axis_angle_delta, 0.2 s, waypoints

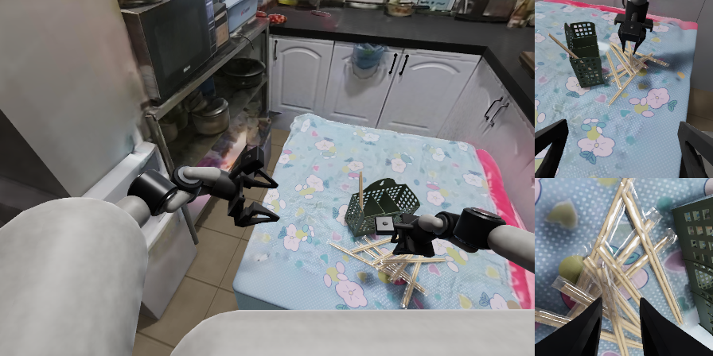R 427 -291 95, 15 20 -97, 98 -13 13, 30. L 433 43 283, 1 -89 -45, -100 0 -1, 89. Base. Camera 64 58 730, 70 0 -71, 0 -100 0

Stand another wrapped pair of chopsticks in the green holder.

right position: -0.7 -0.7 -1.1; rotation: -0.65 0.51 0.56 8.6; gripper: 3.0
